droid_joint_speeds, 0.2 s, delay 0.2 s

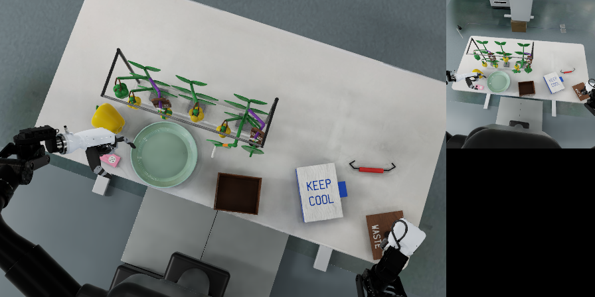R joints 63 -58 -20 78 -72 -8 -30, 398 -480 46, 7 16 -98, 90 -43 -1, 23, tips -26 117 185, -32 166 206, -38 125 157, -59 130 148, -79 136 140. L joints -72 64 31 -72 52 -17 -44, 322 304 165, -39 -80 -47, 92 -27 -30, 93, tips 8 88 194, 4 212 193, 23 127 151, 45 133 146, 66 138 140. Camera 279 -9 1560, 12 5 -99, 35 -94 0

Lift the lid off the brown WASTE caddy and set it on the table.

[0.00, -0.01, 0.00, 0.01, 0.00, 0.00, 0.00, 0.93, 0.000, 0.000, 0.000, 0.000, 0.000, 0.000, 0.000, 0.000, 0.000, 0.000, 0.000, 0.000, 0.000, 0.000, 0.000, 0.00, 0.00, 0.00, 0.00, 0.00, 0.00, 0.00, 0.00, 0.000, 0.000, 0.000, 0.000, 0.000, 0.000, 0.000, 0.000, 0.000, 0.000, 0.000, 0.000, 0.000, 0.000, 0.000]
